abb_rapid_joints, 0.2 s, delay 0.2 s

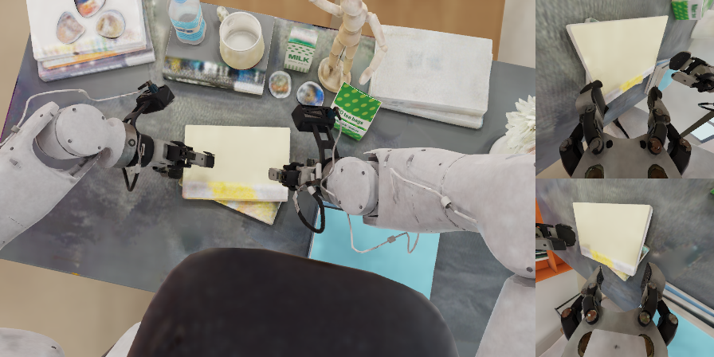R joints 35 -91 -71 -109 86 -11 -5, 345 -2 94, 15 53 -84, 25 -84 -48, 71. L joints 77 -40 -64 -103 -8 19 -61, 333 172 88, 9 -67 -74, 11 -73 67, 71. Camera 185 7 1025, 15 3 -99, 19 -98 0
T_ROB_R: MoveAbsJ [34.9,-90.8,-71.1,-108.9,85.8,-11.4,-5.0], vmax, fine, tool0;
T_ROB_R: g_MoveTo 71.1;
T_ROB_L: MoveAbsJ [76.7,-40.3,-64.2,-103.4,-7.7,18.8,-60.9], vmax, fine, tool0;
T_ROB_L: g_MoveTo 71.4;

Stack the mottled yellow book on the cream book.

T_ROB_R: MoveAbsJ [32.9,-92.0,-70.3,-105.4,86.4,-11.1,-4.4], vmax, fine, tool0;
T_ROB_R: g_MoveTo 71.5;
T_ROB_L: MoveAbsJ [76.4,-39.7,-65.0,-101.9,-8.3,17.5,-61.6], vmax, fine, tool0;
T_ROB_L: g_MoveTo 72.4;
